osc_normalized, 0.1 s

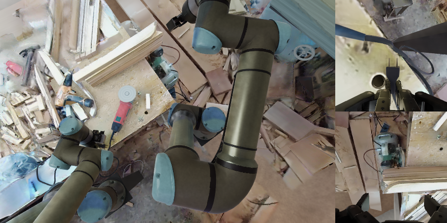R 377 -377 413, 48 0 -88, 2 100 2, 88. L 258 238 18, -15 12 -98, -76 62 19, 10. Camera -12 -43 967, 21 -15 -97, -58 -82 0

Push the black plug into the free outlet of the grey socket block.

[0.000, 0.000, 0.000, 0.000, 0.000, 0.000, -1.00, 0.003, 0.007, 0.046, 0.000, 0.000, 0.000, 1.00]
